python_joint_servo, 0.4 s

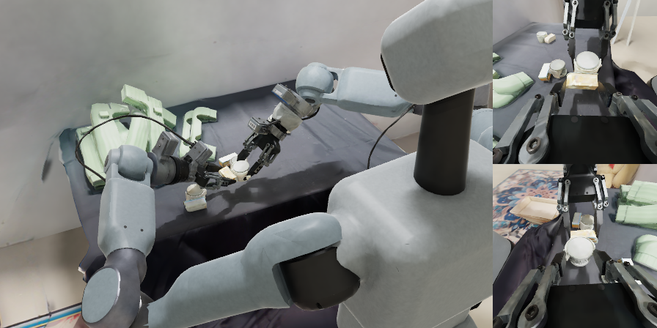R joints 11 56 -48 77 40 -21 -59, 534 50 67, -4 74 -67, 99 9 5, 49. L joints 17 -44 12 -80 -29 17 70, 541 89 63, 11 -86 -51, -99 -12 -3, 55. Camera -367 515 900, 69 -37 -62, -47 -88 0
right.servo_j([0.194, 0.974, -0.841, 1.350, 0.699, -0.358, -1.037])
right.gripper.move(0.049)
left.servo_j([0.299, -0.760, 0.201, -1.397, -0.512, 0.290, 1.213])
left.gripper.move(0.055)

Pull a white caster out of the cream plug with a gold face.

right.servo_j([0.197, 0.954, -0.841, 1.354, 0.699, -0.349, -1.048])
right.gripper.move(0.006)
left.servo_j([0.281, -0.731, 0.244, -1.393, -0.551, 0.266, 1.201])
left.gripper.move(0.015)
